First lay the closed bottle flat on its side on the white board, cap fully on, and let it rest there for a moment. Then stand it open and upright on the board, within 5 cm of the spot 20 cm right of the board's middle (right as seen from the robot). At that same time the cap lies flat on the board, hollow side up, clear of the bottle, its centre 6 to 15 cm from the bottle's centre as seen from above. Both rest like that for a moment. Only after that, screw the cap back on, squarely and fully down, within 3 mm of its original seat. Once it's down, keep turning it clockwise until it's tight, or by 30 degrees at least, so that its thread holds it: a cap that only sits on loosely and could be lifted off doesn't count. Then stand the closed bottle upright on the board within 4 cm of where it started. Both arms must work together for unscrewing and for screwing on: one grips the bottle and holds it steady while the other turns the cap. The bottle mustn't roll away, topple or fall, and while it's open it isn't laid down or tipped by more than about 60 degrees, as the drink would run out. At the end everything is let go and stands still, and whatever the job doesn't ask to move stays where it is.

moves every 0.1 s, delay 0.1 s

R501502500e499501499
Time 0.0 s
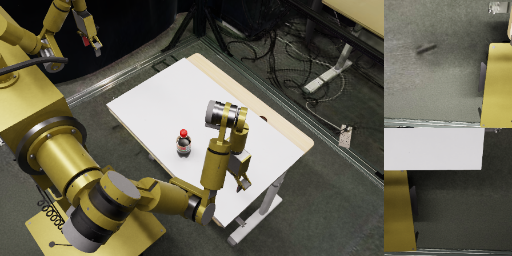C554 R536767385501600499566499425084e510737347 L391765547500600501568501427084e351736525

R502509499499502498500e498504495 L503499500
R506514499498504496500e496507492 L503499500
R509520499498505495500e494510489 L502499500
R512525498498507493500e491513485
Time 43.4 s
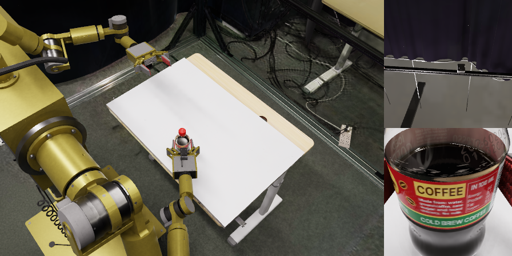C554 R494797448494533594600500506071e491748291 L475724479554474420583500556081e357734524

R499500500500499500505
hold
hold
hold
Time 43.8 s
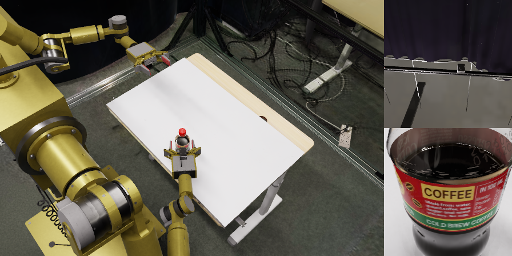C554 R493797448493533594600500507081e491748290 L475724479554474420583500556081e357734524

R502499483e495495485
R505493453e491481458
R503492448e491477454
R500498474e496487477
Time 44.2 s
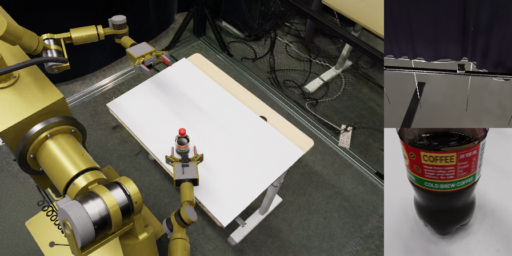C554 R495795437493533594600500507081e490744283 L475724479554474420583500556081e357734524

R499499494
R500500500
hold
hold
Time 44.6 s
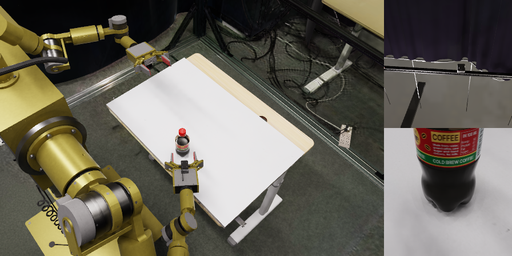C554 R495795432493534594600500507081e489741277 L475724479554474420583500556081e357734524

hold
hold
hold
hold
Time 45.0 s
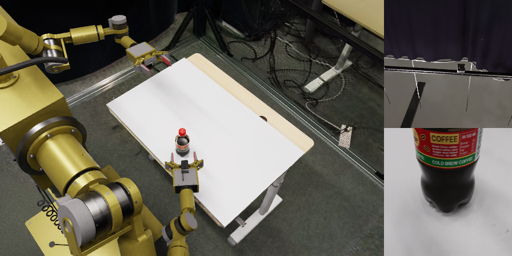C554 R495794432493534594600500507081e489741277 L475724479554474420583500556081e357734524

hold
hold
hold
hold
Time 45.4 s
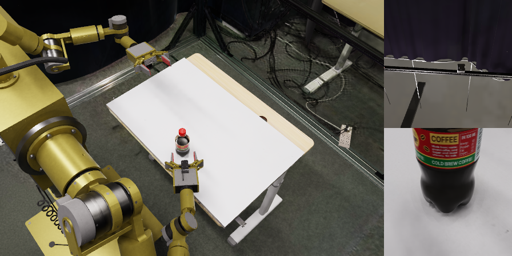C554 R495794432493534594600500507081e489741277 L475724479554474420583500556081e357734524

hold
hold
hold
hold
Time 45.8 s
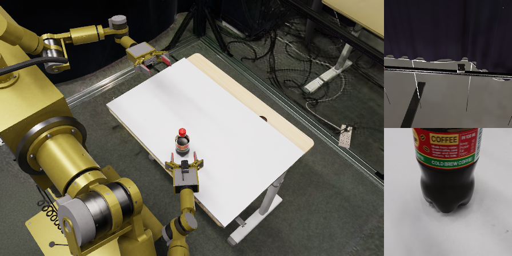C554 R495794432493534594600500507081e489741277 L475724479554474420583500556081e357734524

done
